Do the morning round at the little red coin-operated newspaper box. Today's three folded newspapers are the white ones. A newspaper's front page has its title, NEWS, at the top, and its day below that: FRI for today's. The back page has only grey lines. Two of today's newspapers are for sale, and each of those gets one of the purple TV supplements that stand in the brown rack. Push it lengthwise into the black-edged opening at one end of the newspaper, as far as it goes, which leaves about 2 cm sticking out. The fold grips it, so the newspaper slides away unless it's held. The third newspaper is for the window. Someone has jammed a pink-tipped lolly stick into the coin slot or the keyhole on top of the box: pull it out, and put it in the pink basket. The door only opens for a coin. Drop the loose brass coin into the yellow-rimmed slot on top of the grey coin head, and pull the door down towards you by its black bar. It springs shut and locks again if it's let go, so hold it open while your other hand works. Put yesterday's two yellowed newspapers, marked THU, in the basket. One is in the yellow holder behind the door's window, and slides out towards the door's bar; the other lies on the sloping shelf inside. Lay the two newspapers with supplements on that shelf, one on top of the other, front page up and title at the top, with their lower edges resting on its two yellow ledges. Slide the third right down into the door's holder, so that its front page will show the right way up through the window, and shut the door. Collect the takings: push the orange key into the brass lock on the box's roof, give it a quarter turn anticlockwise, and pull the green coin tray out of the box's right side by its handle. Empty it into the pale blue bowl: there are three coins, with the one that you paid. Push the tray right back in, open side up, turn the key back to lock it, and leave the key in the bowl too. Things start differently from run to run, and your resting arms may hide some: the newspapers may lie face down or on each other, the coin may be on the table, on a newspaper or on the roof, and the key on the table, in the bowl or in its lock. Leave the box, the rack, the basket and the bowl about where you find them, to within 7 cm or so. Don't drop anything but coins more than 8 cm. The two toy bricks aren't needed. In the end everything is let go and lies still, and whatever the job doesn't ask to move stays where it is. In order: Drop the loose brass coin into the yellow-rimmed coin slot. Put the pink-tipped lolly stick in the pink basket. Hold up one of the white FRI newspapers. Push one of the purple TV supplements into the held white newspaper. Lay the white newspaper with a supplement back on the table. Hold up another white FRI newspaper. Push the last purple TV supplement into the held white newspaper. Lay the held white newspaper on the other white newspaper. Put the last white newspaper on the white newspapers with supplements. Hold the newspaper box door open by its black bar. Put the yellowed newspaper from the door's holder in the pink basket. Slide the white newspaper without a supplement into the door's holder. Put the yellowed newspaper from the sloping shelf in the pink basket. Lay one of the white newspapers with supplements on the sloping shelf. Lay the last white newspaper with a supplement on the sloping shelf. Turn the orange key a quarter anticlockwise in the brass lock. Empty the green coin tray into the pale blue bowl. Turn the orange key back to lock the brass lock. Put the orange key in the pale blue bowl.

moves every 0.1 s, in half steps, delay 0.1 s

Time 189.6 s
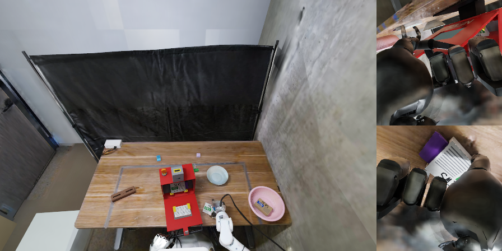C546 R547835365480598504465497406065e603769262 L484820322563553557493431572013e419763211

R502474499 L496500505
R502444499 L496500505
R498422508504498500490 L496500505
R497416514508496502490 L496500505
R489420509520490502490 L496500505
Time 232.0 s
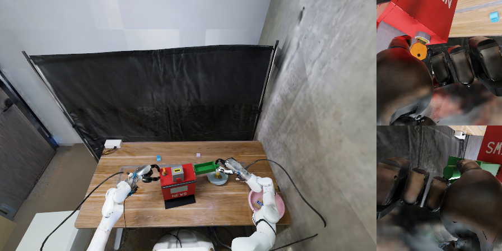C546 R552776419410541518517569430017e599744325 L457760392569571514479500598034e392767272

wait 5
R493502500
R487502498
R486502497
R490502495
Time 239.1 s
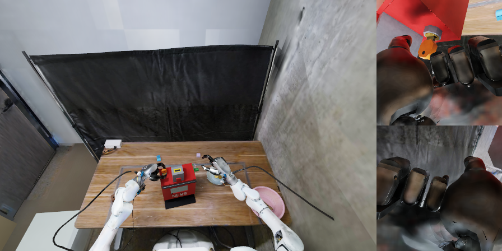C546 R526746408410523537494577437041e617746293 L466760396568571517476500597033e395768279

R480432493513514511500 L493496516495500515500
R483432494513514511500 L497492514498500515500
R483432491512514512500 L500492512499502517500
R490456495509508507500 L501494509499502510500
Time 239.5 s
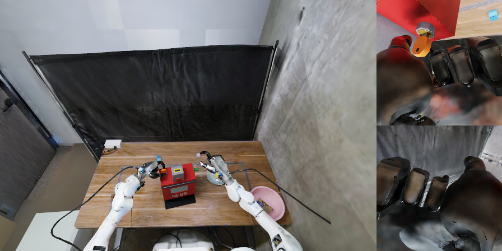C546 R522733407413513547482581445041e616749291 L465759399561578514477500597033e392764285

R493462492508508505500 L502496503
R501460497509512507500
R496456493510510508500
R498476497505506504500
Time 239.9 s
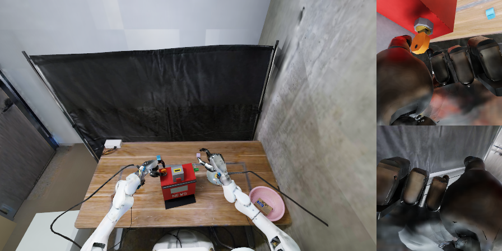C546 R521724406416506554475583451041e615752290 L465759400559580514477500597033e391762288

R500480496504504502500
R503478498505506504500
R503476498505506504500e489520493
R503482498504506502500e489520493
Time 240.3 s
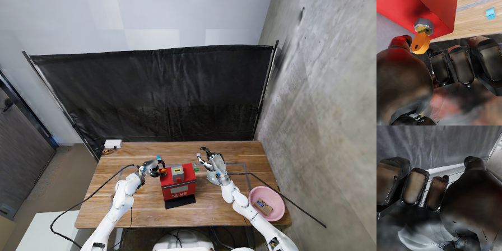C546 R520720405418502557471584455041e614754289 L465759399559580514477500597033e391762288

R505484497504506502500
R503486498504504502500
R503484498504504502500
R504486500504504502500
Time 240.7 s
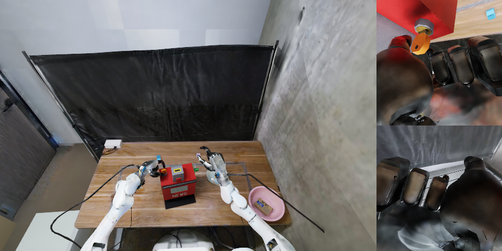C546 R521717404420499559468585457041e612756288 L465759399559580514477500597033e391762288

R502490499
R503496501
hold
hold
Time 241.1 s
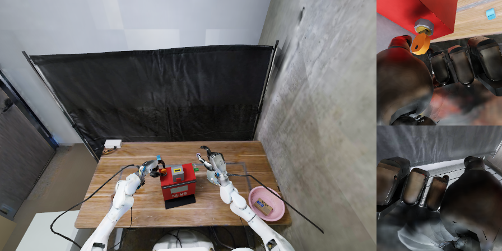C546 R521715404420497560466585459041e612757288 L465759399559580514477500597033e391762288

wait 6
L500500500500500500467
L500500500500500500467
L500500500500500500494
L500500500500500500494
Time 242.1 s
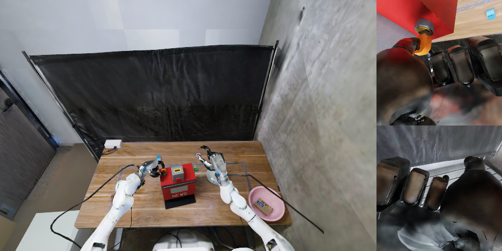C546 R521715404420498560466585459041e612757289 L465759399559580514477500597009e391762288

L500500500500500500494
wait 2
L500486500
L500472500
L500448500
L501430502
